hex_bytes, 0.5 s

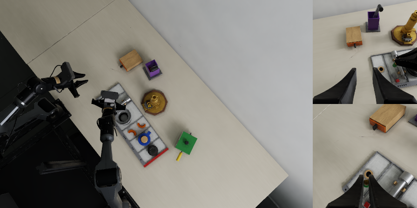R -231 1262 294, -7 72 69, 96 24 -15, 7. L -340 1154 357, 67 65 35, 45 1 -89, 25. Camera 1387, 0 98 20, 100 0 0

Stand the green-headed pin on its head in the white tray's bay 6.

7DF7B1A3C7F563B4F3FC2803804800800800800BE0
